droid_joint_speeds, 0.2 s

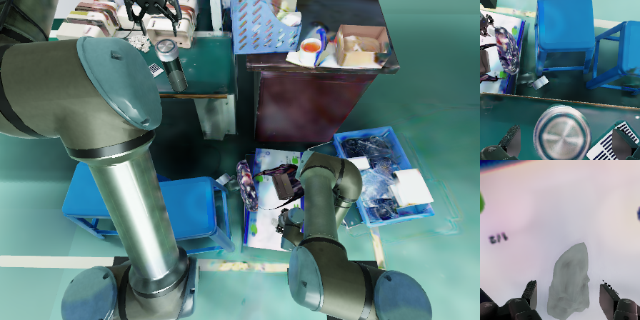R joints 75 30 94 -215 -82 -86, 284 -206 155, 4 13 -99, -95 31 0, 64. L joints -83 -128 -50 -102 92 2, 715 267 1035, -18 3 -98, -9 99 4, 88. Camera 71 7 1531, 40 1 -91, 1 -100 -1

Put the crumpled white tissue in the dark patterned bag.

[0.03, 0.13, -0.23, 0.10, 0.00, 0.03, 0.27, 0.00, 0.00, 0.00, 0.00, 0.00, 0.00, 0.00]
